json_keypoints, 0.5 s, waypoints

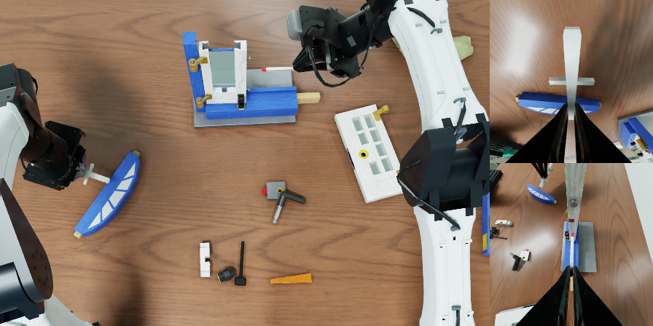R 479 -57 162, -4 70 -71, 100 6 0, 4. L 325 325 70, 5 -16 -99, 94 -31 10, 8. Camera 34 36 901, 34 0 -94, 0 -100 0
{"right": {"points": [483.7, -141.2, 247.5, 467.3, -57.7, 162.1, 490.8, -56.3, 162.2]}, "left": {"points": [318.5, 344.8, 188.2, 338.2, 321.0, 71.4, 311.7, 329.7, 68.5]}}

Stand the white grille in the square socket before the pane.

{"right": {"points": [483.8, -141.2, 247.6, 469.1, -57.5, 162.2, 489.0, -56.4, 162.2]}, "left": {"points": [317.6, 326.4, 202.8, 339.1, 311.1, 85.3, 321.0, 319.3, 82.6]}}
